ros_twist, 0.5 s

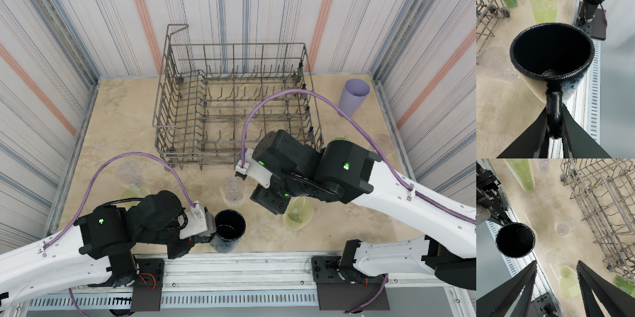R 139 -52 261, 26 41 -87, 89 -46 5, 52. L 64 82 149, 8 -67 -74, -98 -20 7, 13. Camera -113 -6 845, 49 0 -87, -1 -100 -1

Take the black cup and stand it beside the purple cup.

right_twist: {linear: {x: -0.019, y: 0.023, z: -0.001}, angular: {x: 0.00, y: 0.01, z: 0.10}}
right_gripper: {position: 0.051}
left_twist: {linear: {x: -0.001, y: 0.000, z: -0.011}, angular: {x: 0.04, y: 0.03, z: -0.01}}
left_gripper: {position: 0.000}
